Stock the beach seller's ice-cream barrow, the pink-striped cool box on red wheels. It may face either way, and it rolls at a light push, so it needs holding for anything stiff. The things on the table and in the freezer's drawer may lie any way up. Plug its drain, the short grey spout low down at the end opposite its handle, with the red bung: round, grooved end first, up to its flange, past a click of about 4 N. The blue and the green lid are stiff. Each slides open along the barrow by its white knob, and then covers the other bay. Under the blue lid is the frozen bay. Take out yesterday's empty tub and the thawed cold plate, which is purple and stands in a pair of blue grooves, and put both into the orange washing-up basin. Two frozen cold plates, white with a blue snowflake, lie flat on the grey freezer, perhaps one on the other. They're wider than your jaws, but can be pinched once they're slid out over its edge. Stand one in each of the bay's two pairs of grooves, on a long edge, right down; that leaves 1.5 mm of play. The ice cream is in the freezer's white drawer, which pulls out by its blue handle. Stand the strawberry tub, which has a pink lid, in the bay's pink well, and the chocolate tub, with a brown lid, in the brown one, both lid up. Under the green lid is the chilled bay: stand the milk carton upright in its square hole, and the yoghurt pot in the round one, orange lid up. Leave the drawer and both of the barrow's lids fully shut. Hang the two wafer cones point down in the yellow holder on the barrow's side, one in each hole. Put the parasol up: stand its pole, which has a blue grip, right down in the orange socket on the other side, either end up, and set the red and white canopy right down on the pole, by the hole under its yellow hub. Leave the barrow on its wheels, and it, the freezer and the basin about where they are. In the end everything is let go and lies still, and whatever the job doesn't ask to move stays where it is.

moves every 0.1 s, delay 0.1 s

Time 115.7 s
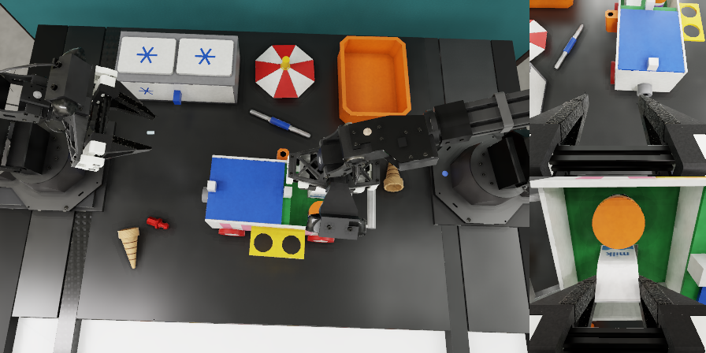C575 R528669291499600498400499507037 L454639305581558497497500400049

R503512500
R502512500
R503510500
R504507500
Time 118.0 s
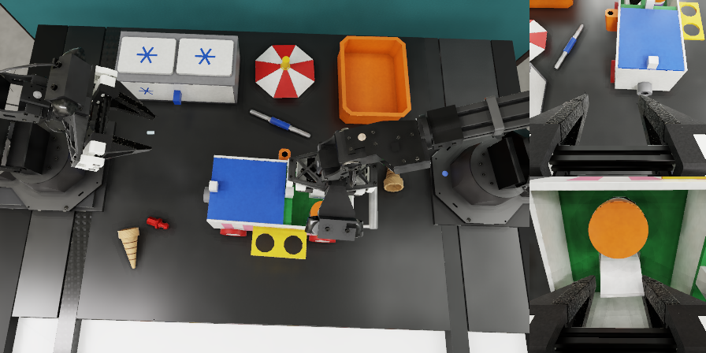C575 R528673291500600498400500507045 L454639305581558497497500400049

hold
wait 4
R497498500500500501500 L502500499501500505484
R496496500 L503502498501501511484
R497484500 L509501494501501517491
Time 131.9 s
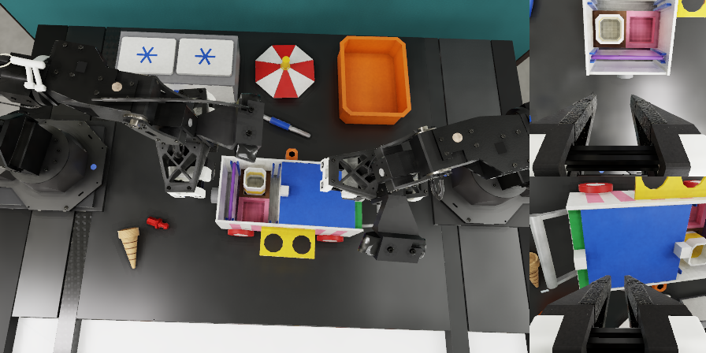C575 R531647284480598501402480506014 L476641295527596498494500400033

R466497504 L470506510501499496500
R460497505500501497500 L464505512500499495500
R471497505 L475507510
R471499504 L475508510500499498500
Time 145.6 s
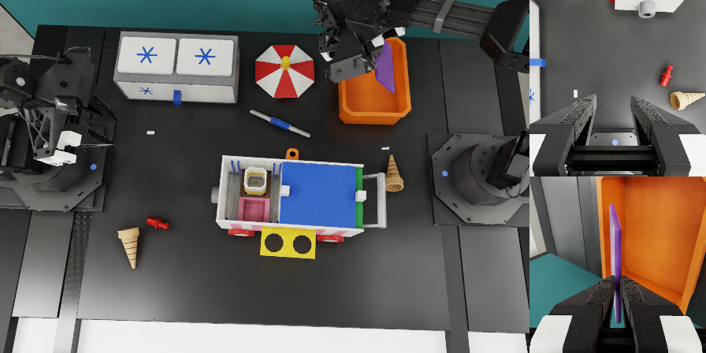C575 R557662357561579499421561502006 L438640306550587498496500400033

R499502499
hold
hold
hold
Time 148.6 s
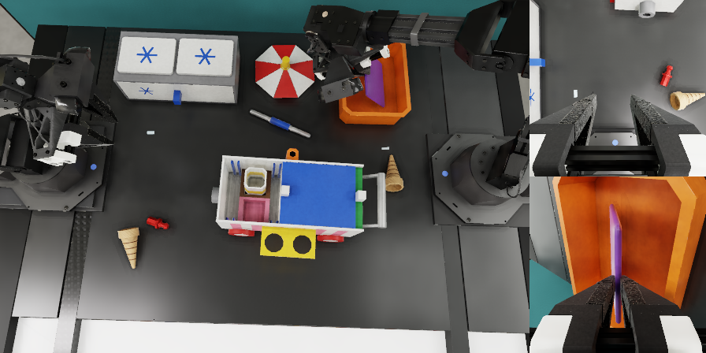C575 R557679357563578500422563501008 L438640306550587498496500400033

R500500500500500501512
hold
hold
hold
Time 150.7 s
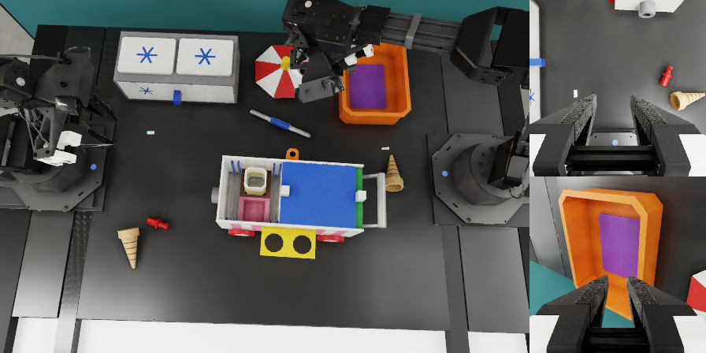C575 R540665347555584500416555503020 L438640306550587498496500400033

R475492477499499507505
R473491474499500509505
R469489469500500510500
R475491474500499508500
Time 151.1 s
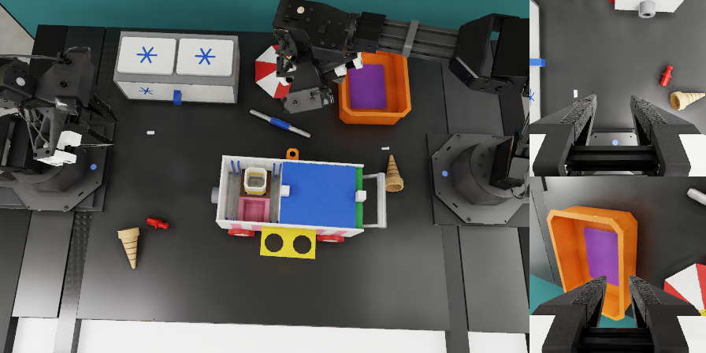C575 R532662340547588499412547504024 L438640306550587498496500400033

R474491474500499509500
R472490473500500510500
R468488468499500511500
R475491474499499508500
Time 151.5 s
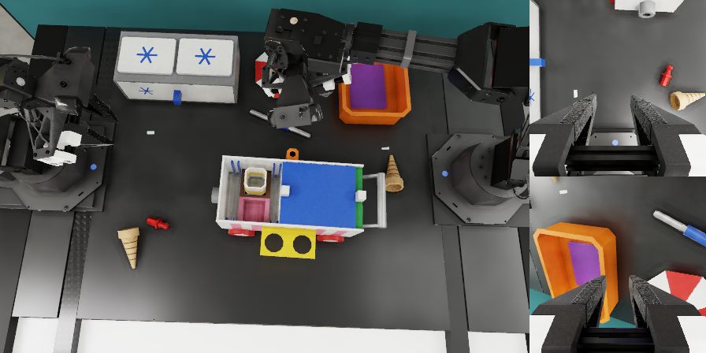C575 R523658330537593500407537504024 L438640306550587498496500400033

R475493473499499508500
R472495471500500509500
R468495467500500510500
R475499472499499507500
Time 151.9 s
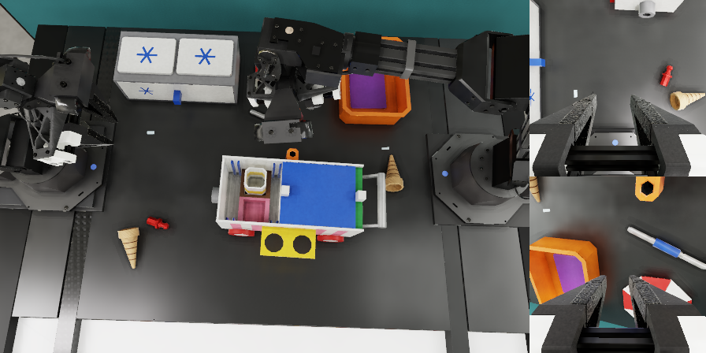C575 R515655321527596500404527505024 L438640306550587498496500400033

R475499472499499507500
R472500471499500508500
R468499466499501510500
R475500471499500508500
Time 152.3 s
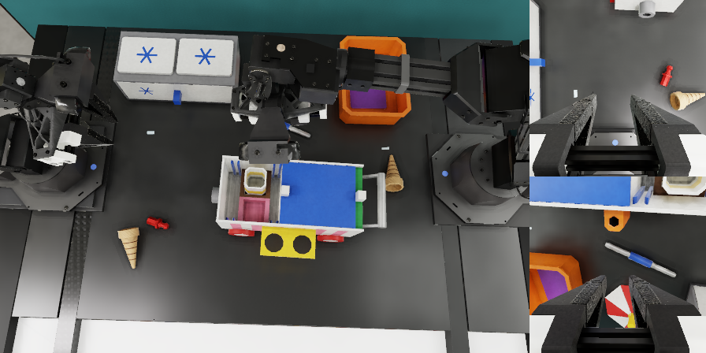C575 R508654314519598500402519506024 L438640306550587498496500400033

R475501470499499509500
R472501470499500511500
R472501469499500511500
R474505469499499508500
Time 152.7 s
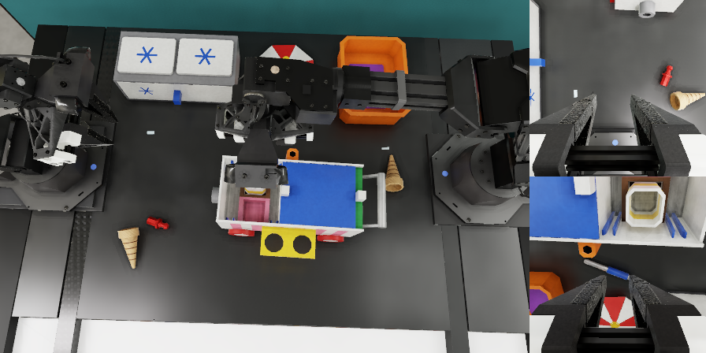C575 R500653305508600500401508506024 L438640306550587498496500400033

R476507473499499505500
R479509476499500504500
R482508480500500503500
R486506484
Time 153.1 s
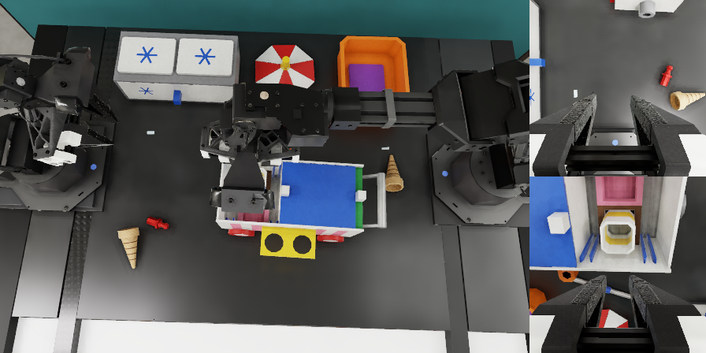C575 R494655298503600500400503506024 L438640306550587498496500400033

R490508489
R493510492
R494511494499500502500
R495513494
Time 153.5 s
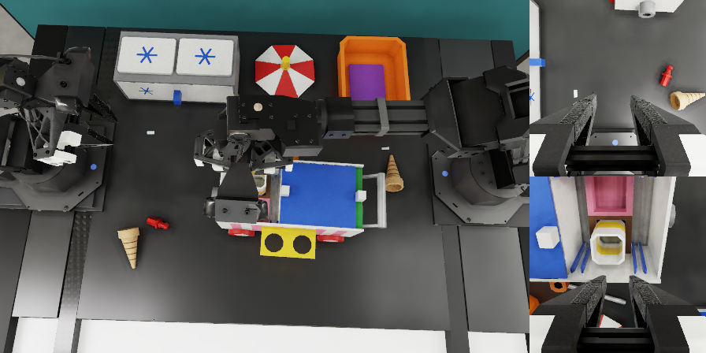C575 R492657296502600500400502506024 L438640306550587498496500400033

R497513494
R497511493
R497509493
R497507494
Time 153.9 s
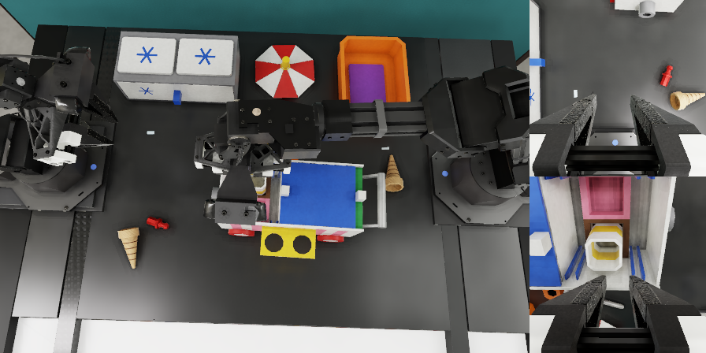C575 R491659296501600500400501506024 L438640306550587498496500400033

R498505494
R498505494
R498505495
R498505495
R498504495
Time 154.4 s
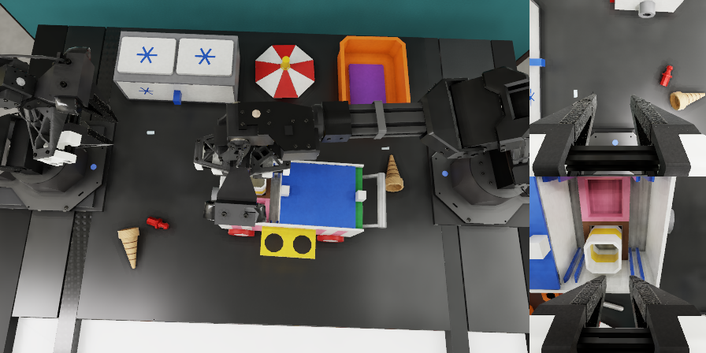C575 R491660295501600500400501506024 L438640306550587498496500400033

R499502497
hold
hold
hold
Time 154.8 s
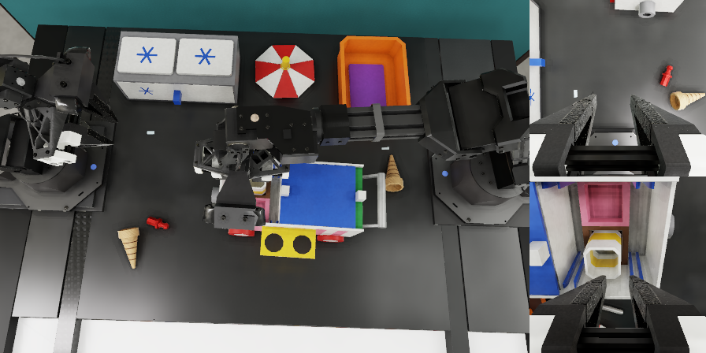C575 R491661294501600500400501506024 L438640306550587498496500400033

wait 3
R500508500
R499515500
R500515500
R501514500
R502514501
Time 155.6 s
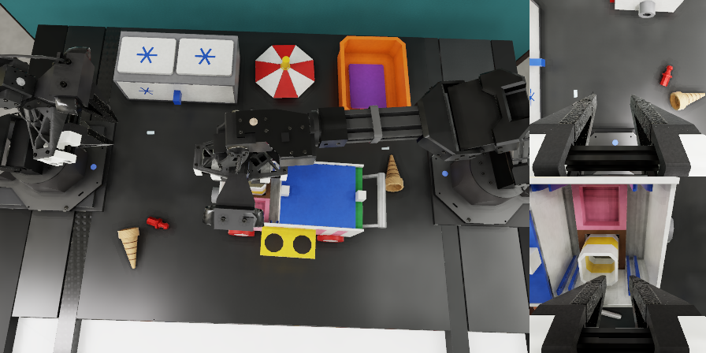C575 R490665294500600500400500506024 L438640306550587498496500400033

R502513501
R502513501
R502511501
R502510501
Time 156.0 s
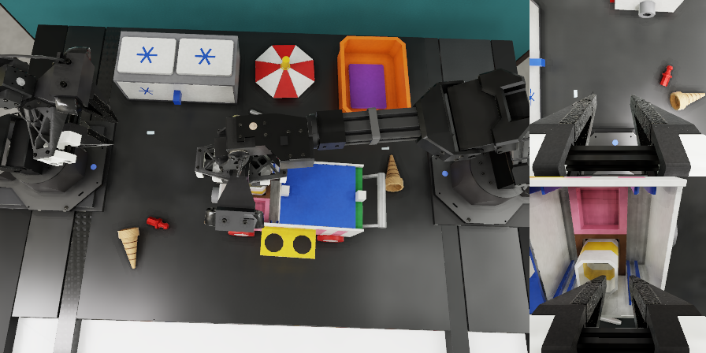C575 R490669294500600500400500506024 L438640306550587498496500400033

R502510501
R502509501
R502507501
R502504501
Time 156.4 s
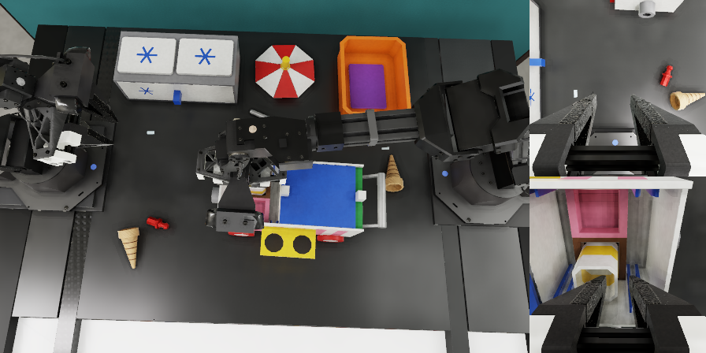C575 R490671294500600500400500506024 L438640306550587498496500400033

R502503501
R502503501
R503503501
R502502501
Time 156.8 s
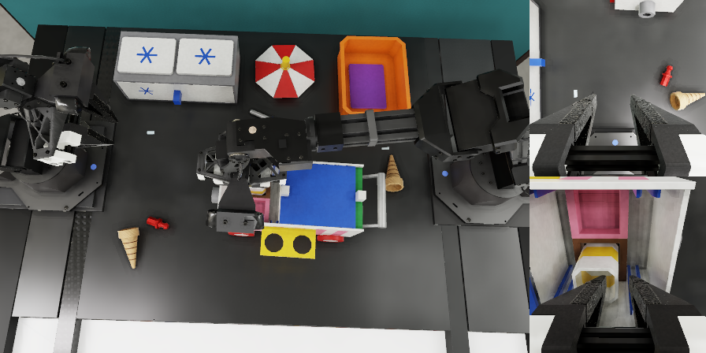C575 R491672294501600500400501506024 L438640306550587498496500400033

hold
hold
R500500501500500500476
R500499501500500501476
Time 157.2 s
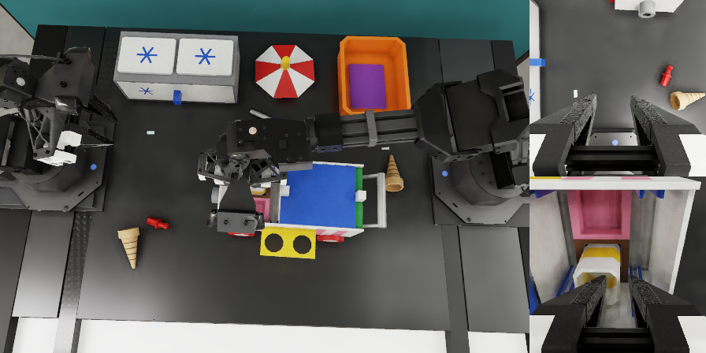C575 R491672294501600500400501506008 L438640306550587498496500400033

R500499501500500501488
hold
hold
hold
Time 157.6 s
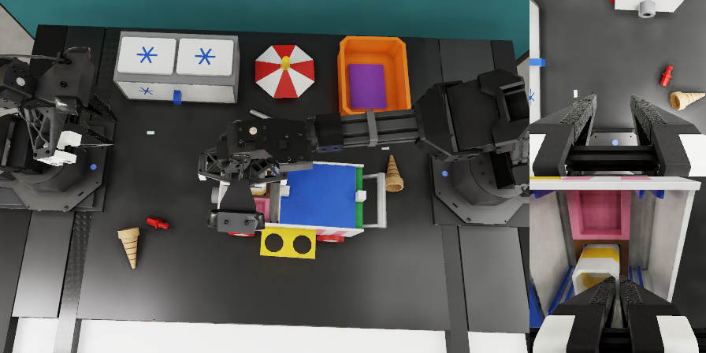C575 R491672294501600500400501506002 L438640306550587498496500400033

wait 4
R498497500
R497495499
R497483500
R497471500
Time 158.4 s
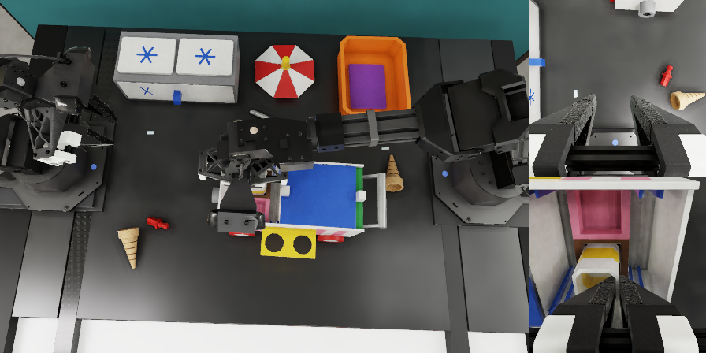C575 R491669294501600500400501506002 L438640306550587498496500400033

R498457500
R499448500
R500445500
R500446500
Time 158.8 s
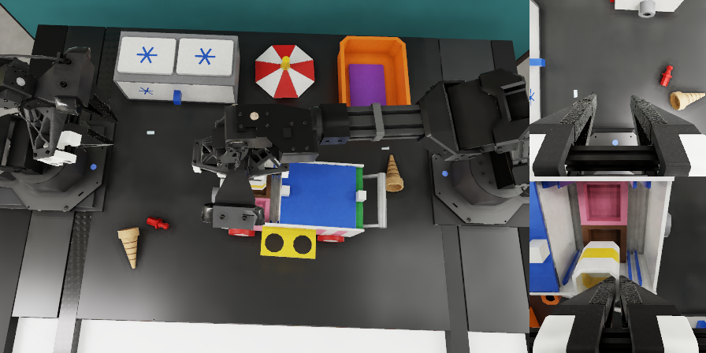C575 R491654294500600500400500506002 L438640306550587498496500400033

R508459508
R516473515
R523482524
R528484531
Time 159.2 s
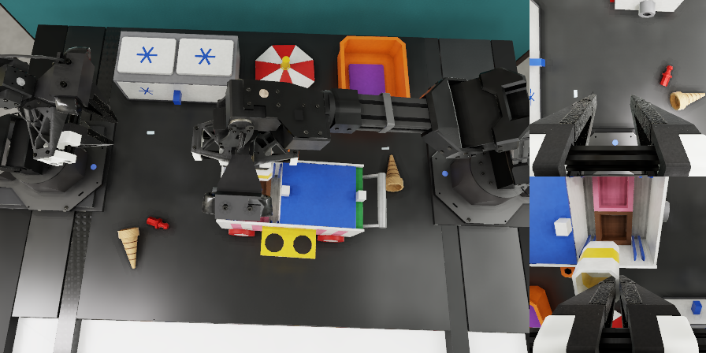C575 R497644299502600500400502505002 L438640306550587498496500400033

R529488533
R530492532
R530496531
R530497531501499500499
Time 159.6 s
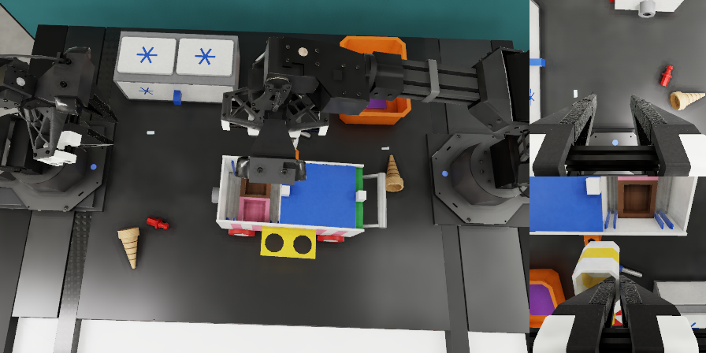C575 R507642310501600500400501505002 L438640306550587498496500400033

R519498520
R519500520
R523502523
R528502529
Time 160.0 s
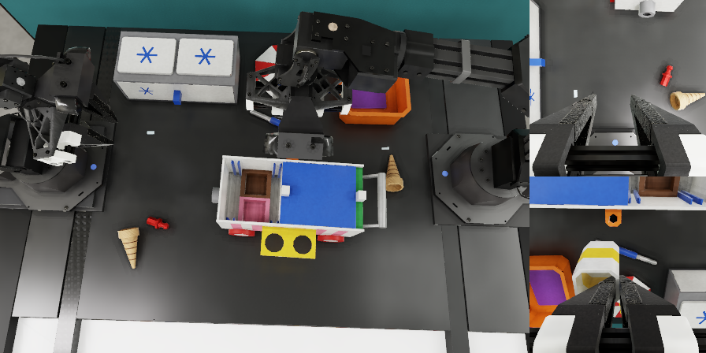C575 R514642316502600500400502504002 L438640306550587498496500400033

R520501523
R520503522
R523505523
R527505528500499500499
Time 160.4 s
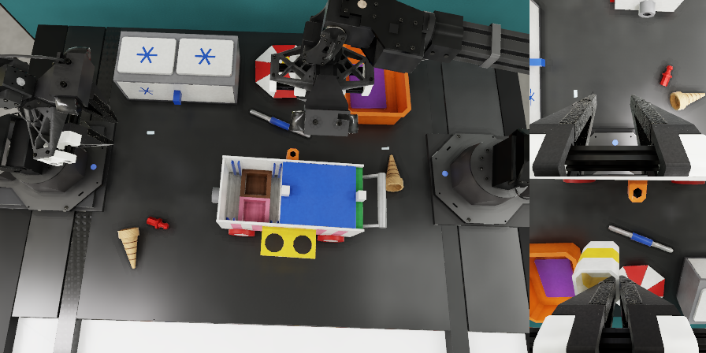C575 R524643325501600500400501504002 L438640306550587498496500400033

R519504522
R519505521
R522507522
R527508528
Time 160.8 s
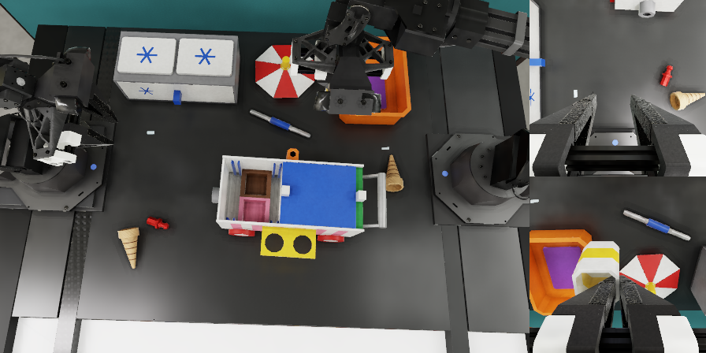C575 R532644333501600500400501503002 L438640306550587498496500400033

R519507522
R519508521
R522510523500498499499
R528511529
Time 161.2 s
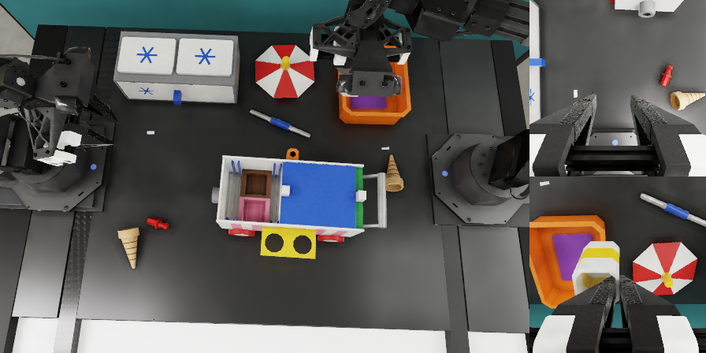C575 R538646339500600500400500502002 L438640306550587498496500400033

R519508522
R519511521
R521513522
R526516528
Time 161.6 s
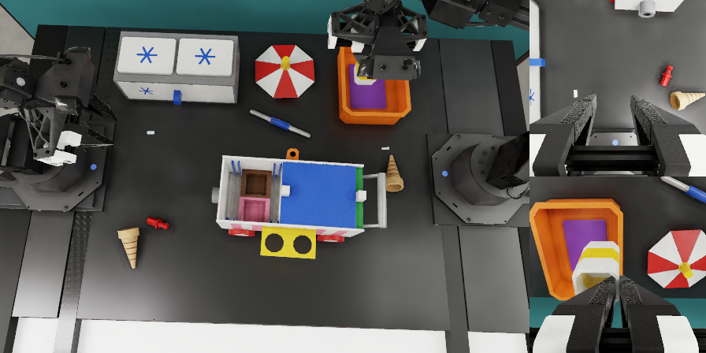C575 R548650348500600500400500502002 L438640306550587498496500400033

R520512521
R515514517
R513517513
R513518514
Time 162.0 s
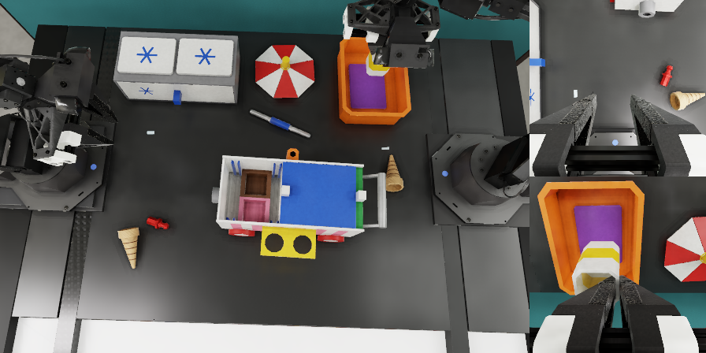C575 R553653353500600500400500502002 L438640306550587498496500400033

R512515514
R508512509
R504512506
R500513503
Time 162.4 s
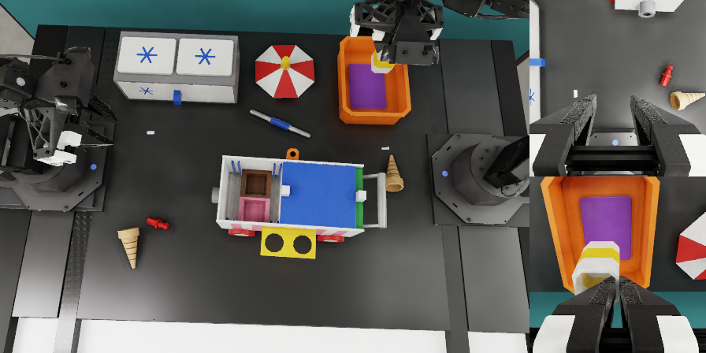C575 R556657357499600500400499503002 L438640306550587498496500400033

R500513501
R500514501
R500514501
R500515501
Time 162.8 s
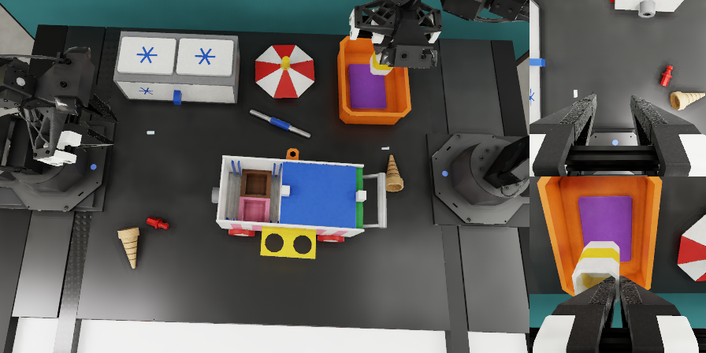C575 R556659357499600501400499503002 L438640306550587498496500400033

R500515501
R500512502
R500510501499499498499
R500509501499499498499
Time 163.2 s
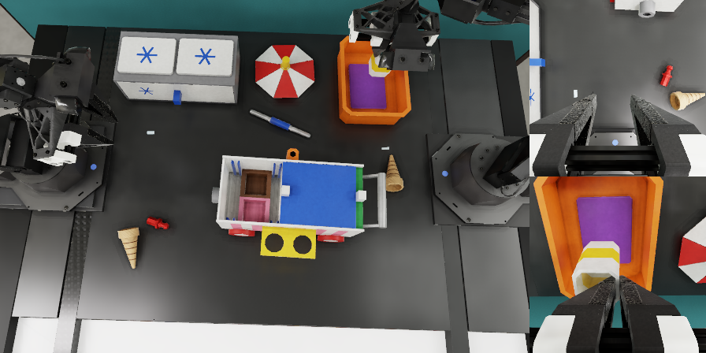C575 R556661357499600501400499503002 L438640306550587498496500400033

R500508501498499497499
R500507501498499497499
R500506501
R499504501
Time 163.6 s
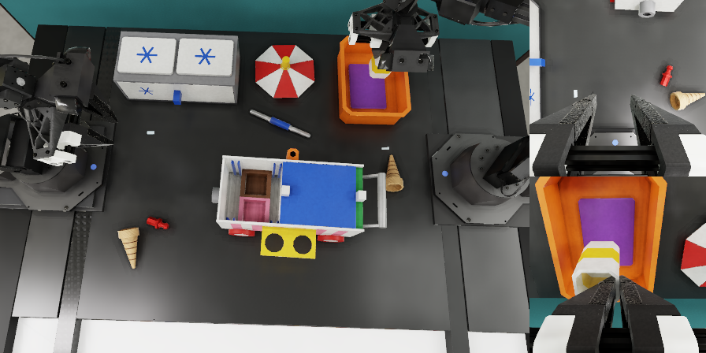C575 R557663357501600500400501502002 L438640306550587498496500400033

R499502502
R498500502
hold
hold
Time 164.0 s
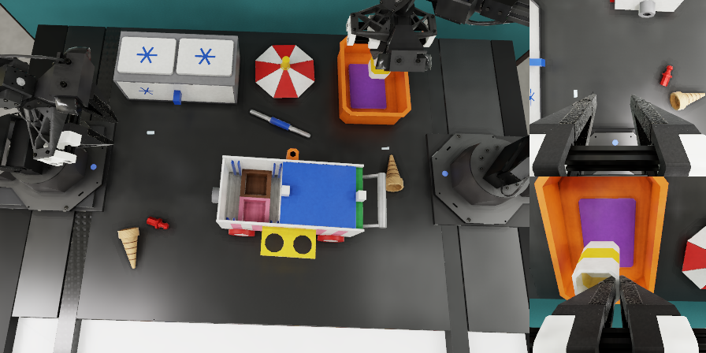C575 R556663357501600499400501502002 L438640306550587498496500400033

hold
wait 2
R501513500
R500523500
R501524499
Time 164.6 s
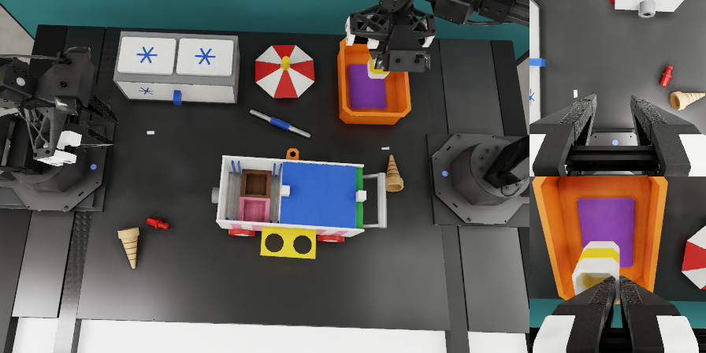C575 R556666357501600500400501502002 L438640306550587498496500400033

R502523499
R503522498
R503521499
R503517498
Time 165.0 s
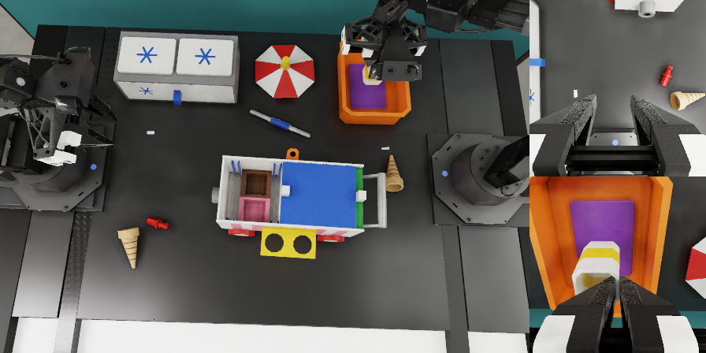C575 R556672358501600500400501501002 L438640306550587498496500400033

R503515498
R503511499
R503511499
R503511498
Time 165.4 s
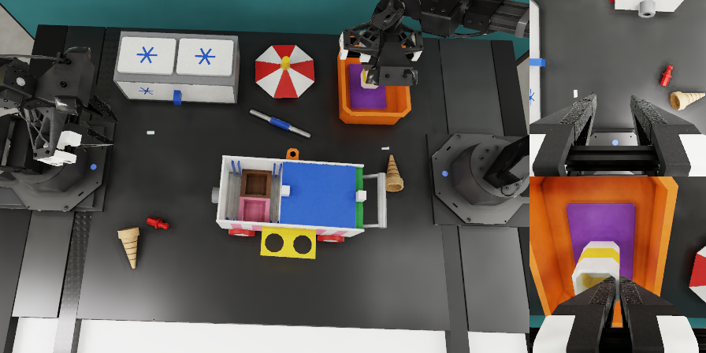C575 R556676358500600500400500501002 L438640306550587498496500400033

R503512498
R503511498
R504508498
R503505498
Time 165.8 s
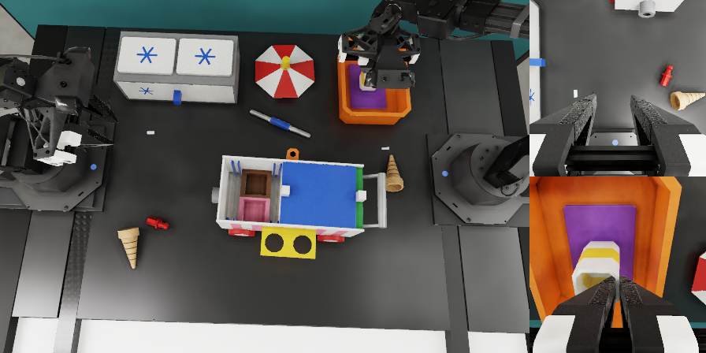C575 R556678358500600500400500501002 L438640306550587498496500400033

R504504498
R504504498
R504503498
R503503498
R503502499
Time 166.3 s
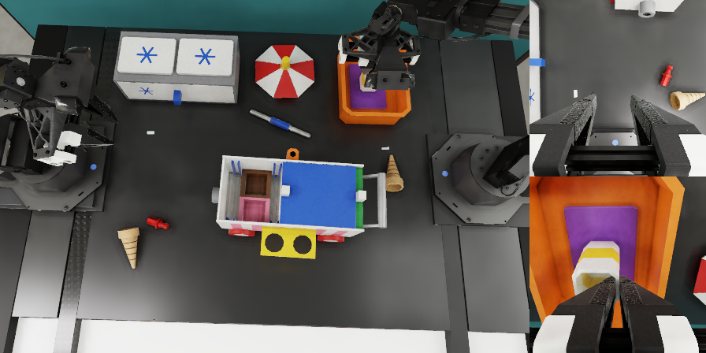C575 R556679357501600500400501501002 L438640306550587498496500400033

R502501499
hold
hold
hold
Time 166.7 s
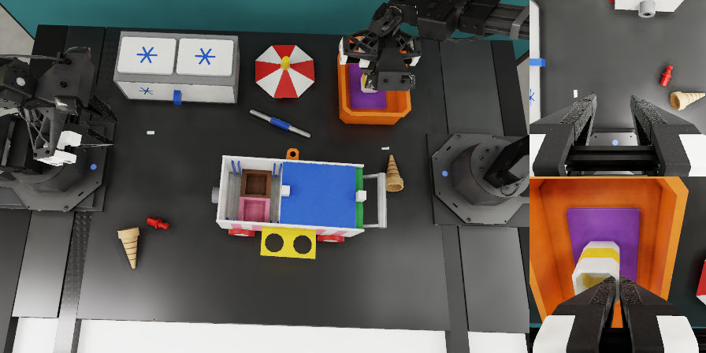C575 R557679357501600499400501502002 L438640306550587498496500400033

R499500500500500501516
R499500500500500501516
R500500500500500500512
hold
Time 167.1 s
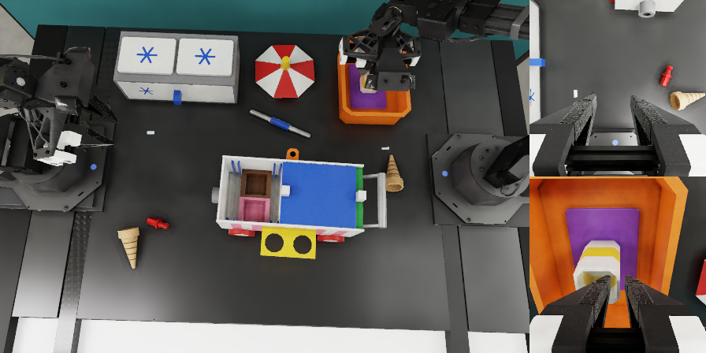C575 R556679357501600499400501502017 L438640306550587498496500400033

hold
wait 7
R499486500 L500501501500494501500
R499473500 L500501502500488501500
R500467498500506502500 L502504503500484501500
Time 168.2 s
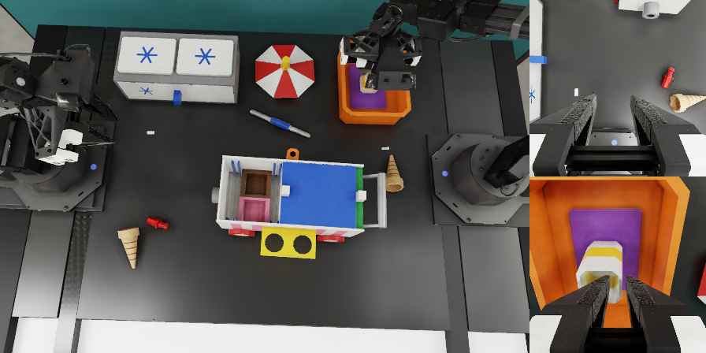C575 R557675357502600498400502502017 L438640307550587503507499400033

R500469496500511503500 L504506505500482501500
R503470486499516504500 L505509509500480502500
R506469478499519505500 L506512512500479502500
R505478482499513504500 L504510509501487502500
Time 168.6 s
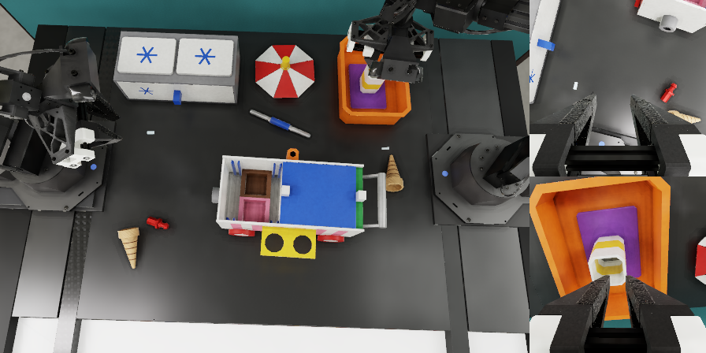C575 R559665353498600498402498521017 L440642310547587513532497405033

R506482477499510503500 L504511510501489502500
R508482471498512502500 L505512511500487502500
R508481469498512502500 L505513511500487502500
R509482467498512502500 L505514514500486501500
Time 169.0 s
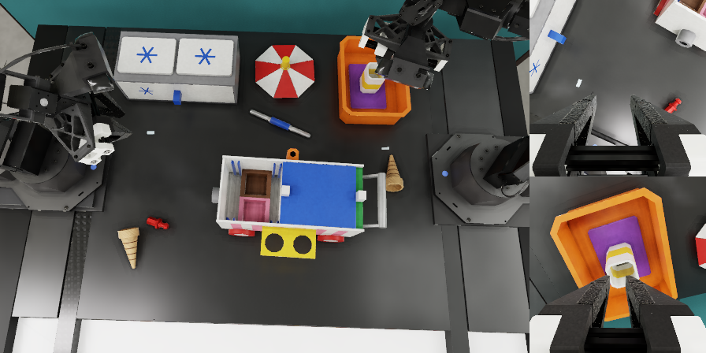C575 R562658344495600498407496536017 L442645312543588519545497411033

R511484464498512502500 L506515515501485501500
R510484465498511502500 L506514516501485502500
R511485464498511502500 L506516516501485502500
R512486463498512502500 L506517518500484502500
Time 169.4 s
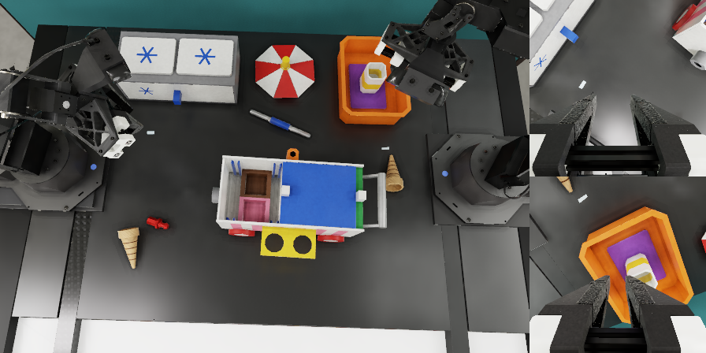C575 R565652333492600498414494550017 L445650317538589527561497421033

R511488466498510502500 L505516517500486501500
R510488465498510502500 L505516518500485501500
R511488464498512502500 L506518519500483501500
R509490469498510501500 L505516517501485502500
